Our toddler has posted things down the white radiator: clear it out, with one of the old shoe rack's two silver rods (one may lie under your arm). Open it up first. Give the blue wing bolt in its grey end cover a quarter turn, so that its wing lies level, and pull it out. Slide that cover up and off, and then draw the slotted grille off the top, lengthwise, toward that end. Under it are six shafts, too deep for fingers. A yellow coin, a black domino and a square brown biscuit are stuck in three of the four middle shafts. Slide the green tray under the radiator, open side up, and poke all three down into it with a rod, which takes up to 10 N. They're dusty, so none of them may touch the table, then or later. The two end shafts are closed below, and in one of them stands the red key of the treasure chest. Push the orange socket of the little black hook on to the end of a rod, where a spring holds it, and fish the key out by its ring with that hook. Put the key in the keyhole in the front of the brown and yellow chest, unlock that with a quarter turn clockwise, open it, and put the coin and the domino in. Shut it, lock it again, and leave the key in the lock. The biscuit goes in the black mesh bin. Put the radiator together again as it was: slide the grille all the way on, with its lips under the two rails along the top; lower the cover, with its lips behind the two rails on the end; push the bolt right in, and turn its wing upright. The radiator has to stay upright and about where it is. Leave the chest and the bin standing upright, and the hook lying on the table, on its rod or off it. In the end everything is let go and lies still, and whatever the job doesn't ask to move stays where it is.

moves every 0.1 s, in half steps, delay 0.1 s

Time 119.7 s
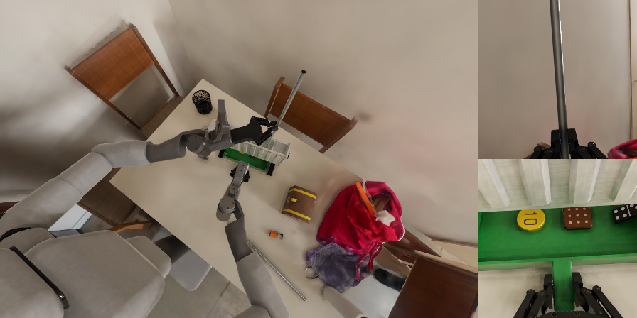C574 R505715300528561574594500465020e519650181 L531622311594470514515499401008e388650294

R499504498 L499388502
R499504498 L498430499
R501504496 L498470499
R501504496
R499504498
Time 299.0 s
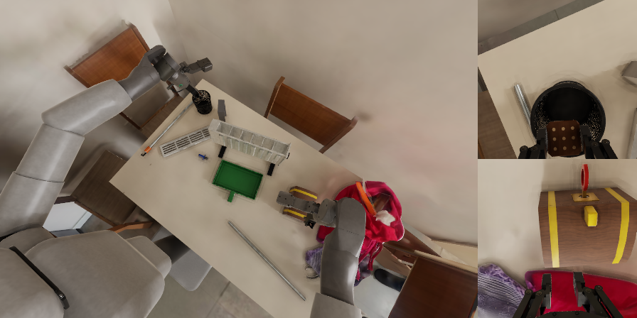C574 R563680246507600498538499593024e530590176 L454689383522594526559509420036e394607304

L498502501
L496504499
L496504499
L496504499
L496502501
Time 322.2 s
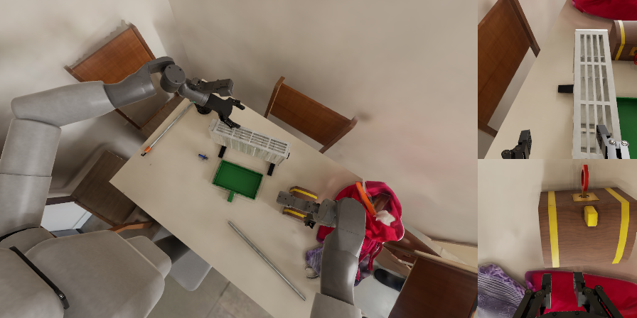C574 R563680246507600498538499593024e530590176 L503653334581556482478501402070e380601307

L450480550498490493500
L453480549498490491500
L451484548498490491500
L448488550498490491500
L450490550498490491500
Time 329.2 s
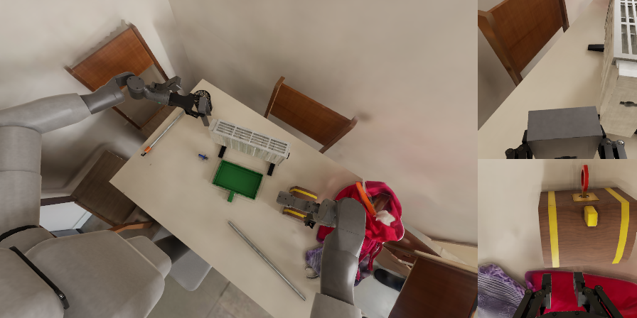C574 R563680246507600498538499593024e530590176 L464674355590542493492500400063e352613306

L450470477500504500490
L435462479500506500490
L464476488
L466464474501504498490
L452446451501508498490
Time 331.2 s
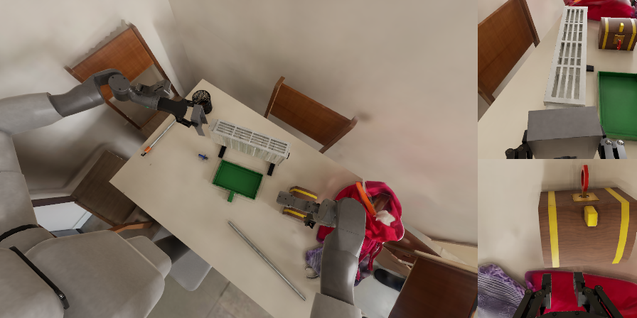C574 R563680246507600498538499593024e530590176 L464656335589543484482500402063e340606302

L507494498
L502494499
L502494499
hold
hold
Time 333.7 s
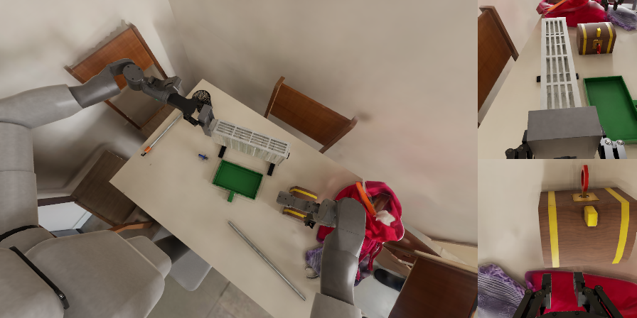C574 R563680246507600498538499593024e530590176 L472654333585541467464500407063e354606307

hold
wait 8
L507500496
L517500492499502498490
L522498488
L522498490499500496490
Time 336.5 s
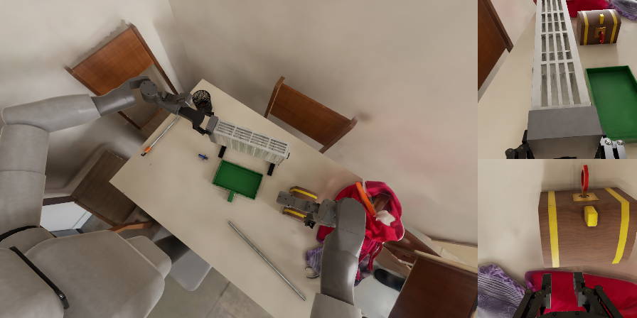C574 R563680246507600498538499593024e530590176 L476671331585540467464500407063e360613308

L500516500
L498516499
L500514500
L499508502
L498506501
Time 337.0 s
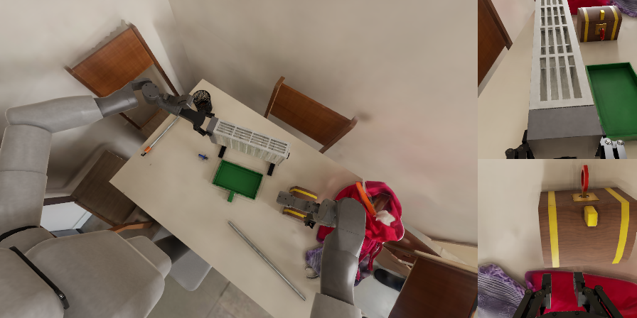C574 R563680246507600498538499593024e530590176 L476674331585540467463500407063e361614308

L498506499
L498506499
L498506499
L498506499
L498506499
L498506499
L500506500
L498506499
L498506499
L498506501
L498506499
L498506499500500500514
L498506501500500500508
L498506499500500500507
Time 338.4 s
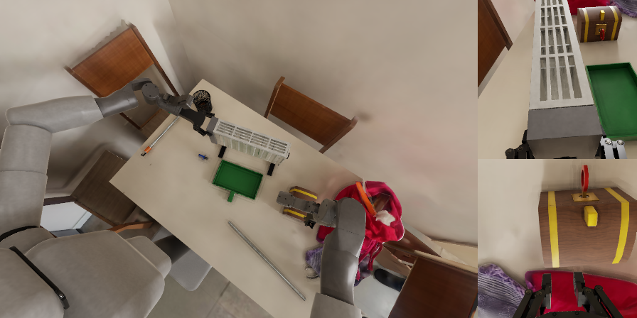C574 R563680246507600498538499593024e530590176 L476674331585540467464500407066e361614308

hold
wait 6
L481492509
L464482517
L451486517501498502500
L450496506
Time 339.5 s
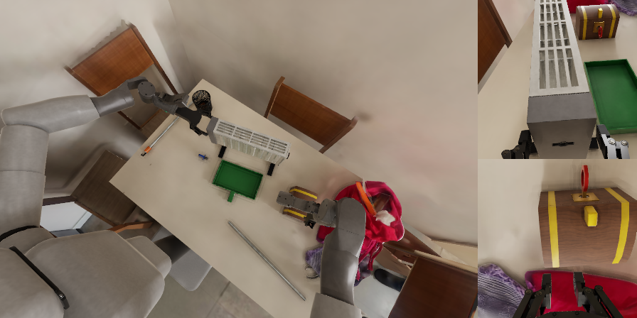C574 R563680246507600498538499593024e530590176 L471673333585540467464500407070e358614307

L458526488502500507492
L465548475504500509492
L472554469502500509494
L470556468502498507490
L468560466504498509490
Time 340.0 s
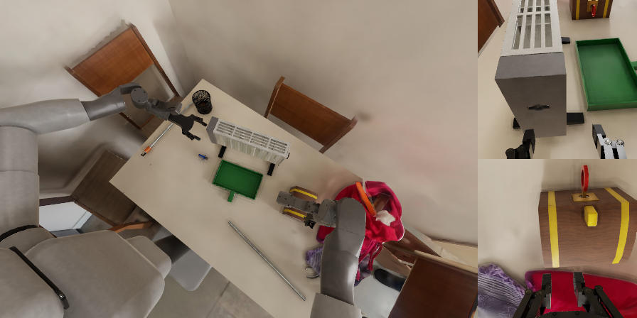C574 R563680246507600498538499593024e530590176 L462682329583546469464500407061e350613306

L468560466502500509494
L470558468502500509490
L468560468502500509491
L472554469502500509494
L481534480
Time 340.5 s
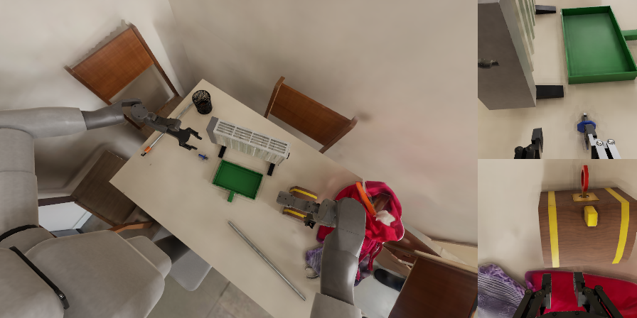C574 R563680246507600498538499593024e530590176 L454697321579554470465501406045e346615304

L486526483501498504491
L485528485501498504491
L484530483501500504494
L486524490
L490518491501500502500
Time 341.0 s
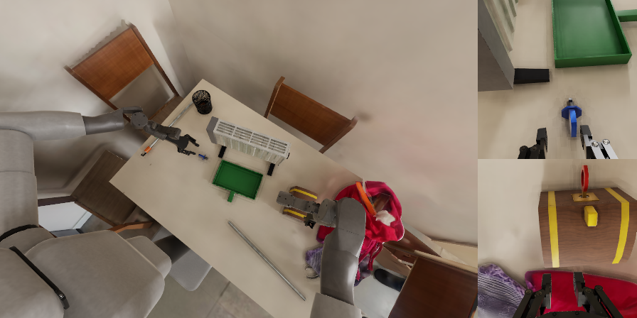C574 R563680246507600498538499593024e530590176 L451704317577557472465501406036e345616304

L492514493
L492512493
L492512493499498502500
L492512493
L493514494501500504500
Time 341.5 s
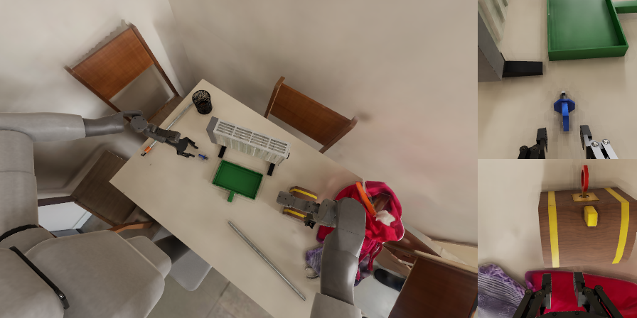C574 R563680246507600498538499593024e530590176 L449707315577558472466501406036e344617304

L495510496
hold
hold
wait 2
L513508498
L524514495498502499500
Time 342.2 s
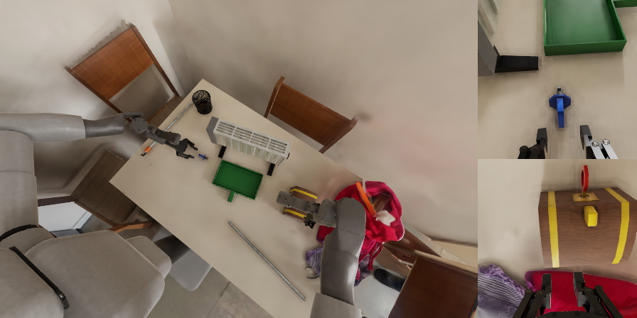C574 R563680246507600498538499593024e530590176 L449709315576559473466500406036e344617304

L526516491
L516510496
L513510498501500498490
L513510498501500498490
L514510496500500500493
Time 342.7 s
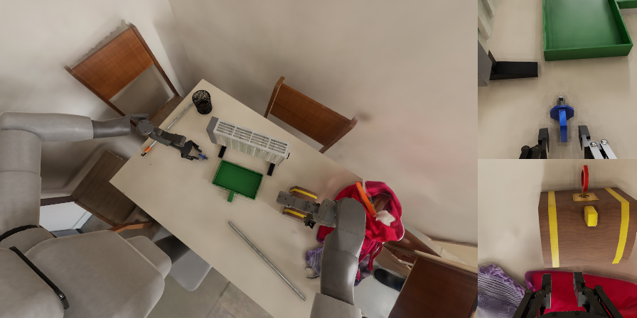C574 R563680246507600498538499593024e530590176 L453712313575559471464500407030e349619305

L513506498500500500493
L513508498500500500494
L511508497
L509506498
L504502501498498499480
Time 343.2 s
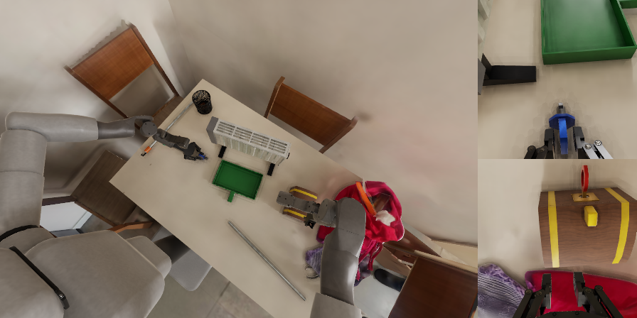C574 R563680246507600498538499593024e530590176 L456714312575559471464500407021e351620306

L502502501500498500480
L502500501500500500490
L500500500500500500494
L499500502500500500494
L499500502500500500494
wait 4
L499478504505500497494
L499454504510502493494
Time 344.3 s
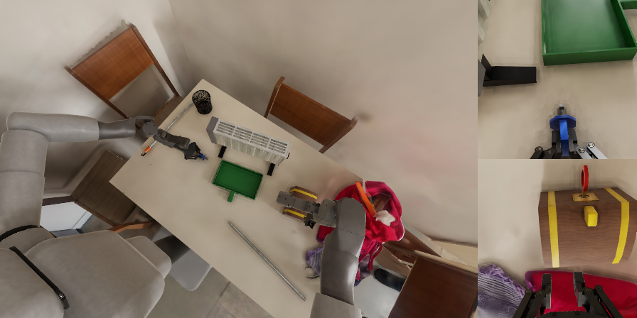C574 R563680246507600498538499593024e530590176 L456714312575559471464501407007e351620305

L500450508522502488494
L497460510530504484494
L494468505532506482494
L494470507533504480494
L494470505531504480494
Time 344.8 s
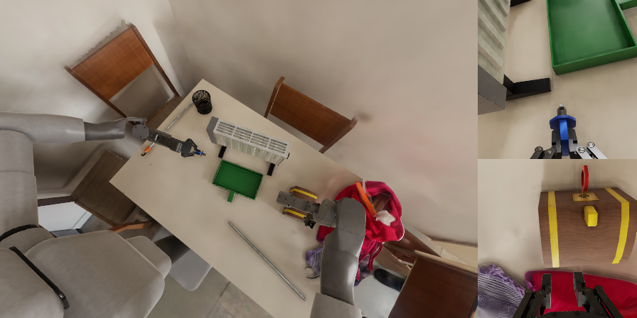C574 R563680246507600498538499593024e530590176 L455705315582555483463527411007e343616303

L494472507530504482494
L494470507532504482494
L494470507532504482494
L494470507530504482494
L494472507530504482494
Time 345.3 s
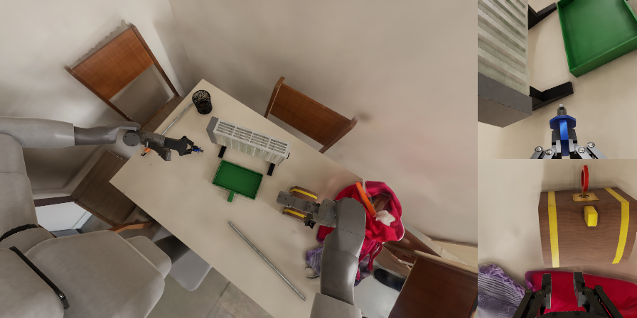C574 R563680246507600498538499593024e530590176 L454698317589544494466558426007e336615300

L494476507530504482494
L494476507530506482494
L495476509530504484494
L496478513532504484494
L501476519532504482494
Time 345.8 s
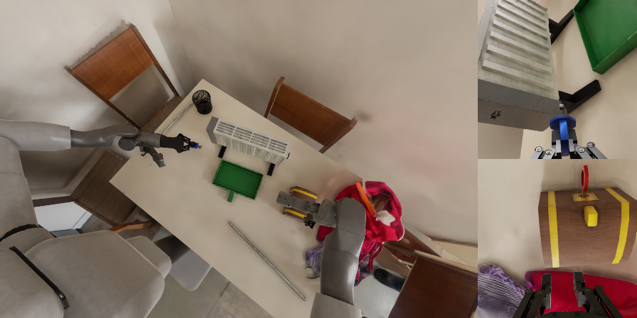C574 R563680246507600498538499593024e530590176 L453691319595530501475582449007e334616299

L504476524532504482494
L511476528532504482494
L515476534532504482494
L524478540530502484494
L528480541525502486494
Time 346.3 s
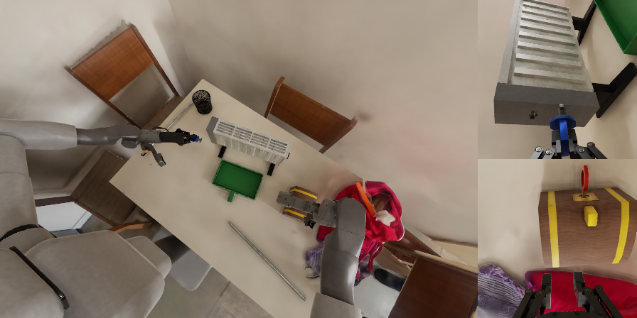C574 R563680246507600498538499593024e530590176 L455684326599513503488596476007e337619300

L525484534520502489494
L519488528517502492494
L516492523512502493494
L513492518510502495494
L511494513507502496494
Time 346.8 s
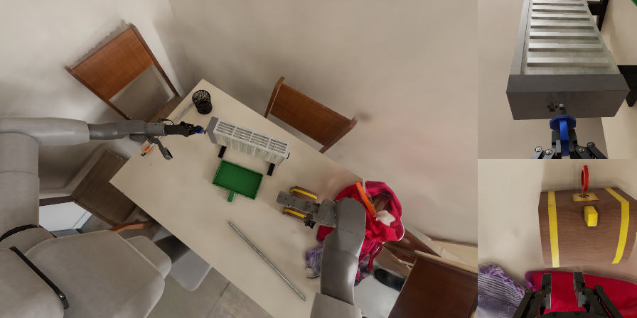C574 R563680246507600498538499593024e530590176 L460681334600505503496600492007e344621303

L509494511507500496494
L509494511507500496494
L509494511506502495494
L509494511506502495494
L508496509
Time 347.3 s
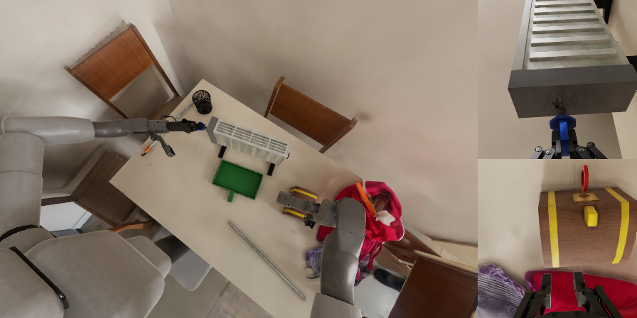C574 R563680246507600498538499593024e530590176 L462679337600501502499600498007e347622304

L503498503
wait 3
L505496497
L507496496
L509496496
L511494497
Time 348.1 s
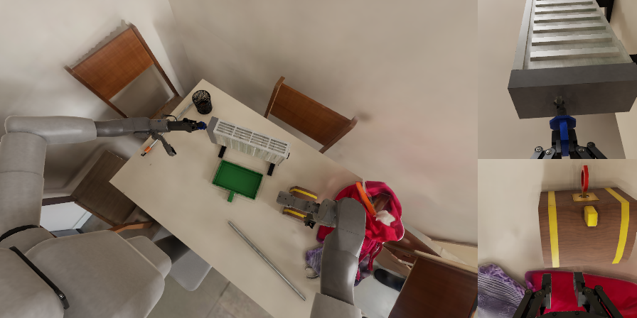C574 R563680246507600498538499593024e530590176 L463679337600500502500600499007e349623304

L511494497
L511494497
L507496498
L504496499
L504496501
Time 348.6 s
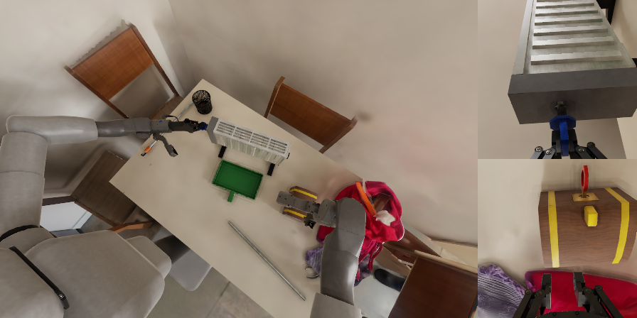C574 R563680246507600498538499593024e530590176 L465679337600500502500600499007e349623305

L504496501
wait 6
L502500499
L505500497
L507500496
L510500495
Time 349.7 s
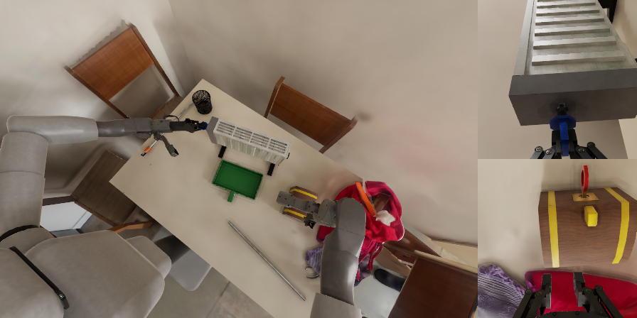C574 R563680246507600498538499593024e530590176 L466678337600500502500600499007e350623305

L507500496
hold
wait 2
L505500497
L509500496
L509500496
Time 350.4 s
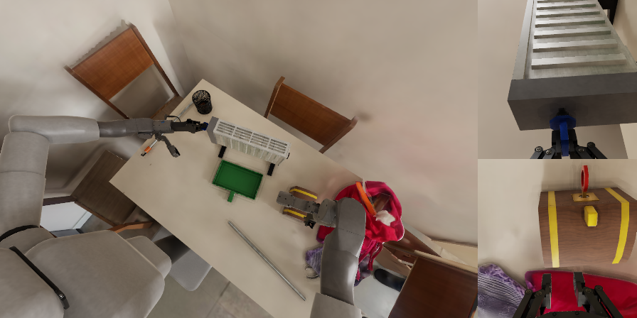C574 R563680246507600498538499593024e530590176 L467678336600500502500600499007e351623305

L509500496
L511500497
L509500496
hold
hold
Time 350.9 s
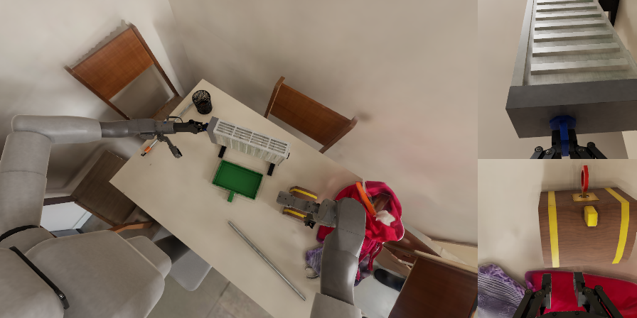C574 R563680246507600498538499593024e530590176 L469678335600500502500600499007e352623305

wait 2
L502500499486500504494
L502500499470500510494
L502500499465500515494
L501500498466500515494
L501500496467502513494
L501500496465502513494
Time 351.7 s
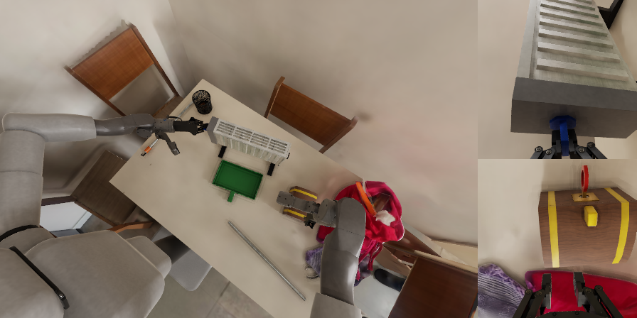C574 R563680246507600498538499593024e530590176 L470679335599511501490596472007e350620305

L501500496465502515494
L501498496465502515494
L501498496465502513494
L501498496467502513494
L501498496467502513494
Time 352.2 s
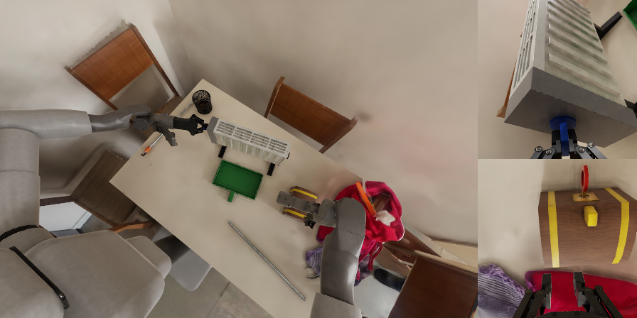C574 R563680246507600498538499593024e530590176 L470679335597523495479579442007e349616305

L501498498465502513494
L501498498465502513494
L501498498467502513494
L501498498467500513494
L501498498465500513494
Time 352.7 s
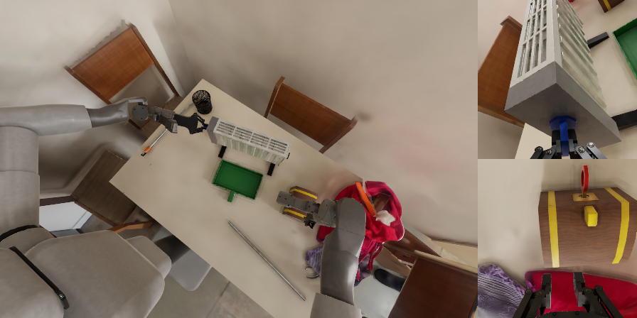C574 R563680246507600498538499593024e530590176 L469679335594532486470553420007e352614306

L501498498465502513494
L501498498467502513494
L500498500467502513494
L500498500465500513494
L502498501465500513494
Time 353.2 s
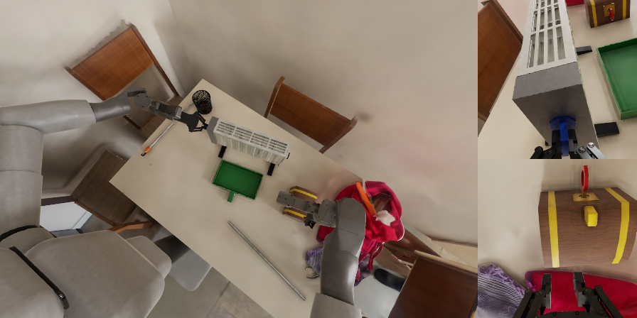C574 R563680246507600498538499593024e530590176 L469680334589537474465520408007e356613307

L500498500465500513494
L502498501481500507494
hold
hold
hold
